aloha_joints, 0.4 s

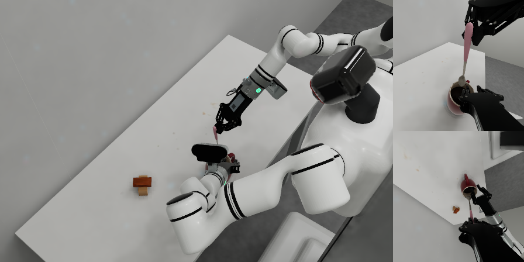R joints 38 104 70 111 53 -74 -5, 326 36 234, 26 64 -72, -90 43 6, 11. L joints -39 -82 -7 -81 160 16 -44, 277 35 93, 17 -76 -63, -91 -37 19, 29. Camera -56 662 1199, 36 -48 -80, -80 -59 0
[-0.689, -1.427, -0.122, -1.409, 2.793, 0.272, -0.766, 0.46, 0.666, 1.812, 1.214, 1.938, 0.922, -1.288, -0.085, 0.17]

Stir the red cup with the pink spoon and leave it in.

[-0.675, -1.450, -0.121, -1.382, 2.799, 0.279, -0.756, 0.00, 0.676, 1.829, 1.202, 1.929, 0.903, -1.286, -0.077, 0.00]
